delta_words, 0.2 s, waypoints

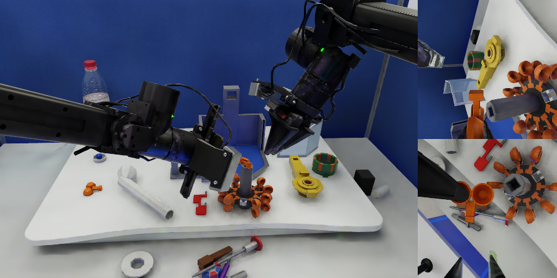R 115 296 506, -49 87 -6, 68 42 60, 19. L 47 328 522, 84 43 33, -33 89 -32, 11. Camera 465, 0 48 88, 100 0 0

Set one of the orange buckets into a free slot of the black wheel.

R right 19 down 6 near 6 tipaway 6 ccw 6 tipleft 6 open 1 L left 2 down 1 near 2 tipnear 9 ccw 6 tipright 1 close 11
